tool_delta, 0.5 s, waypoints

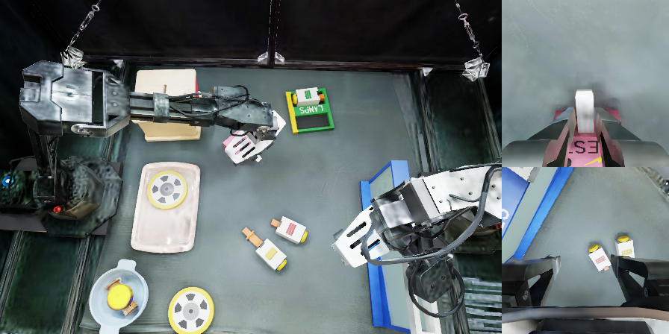R 182 566 87, -4 100 -5, -84 -6 -54, 57. L 2 739 324, -9 99 14, -75 2 -66, 16. Camera 784, -1 93 36, 100 1 0

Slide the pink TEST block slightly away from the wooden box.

R461518560501490473501 L501502510498499499484
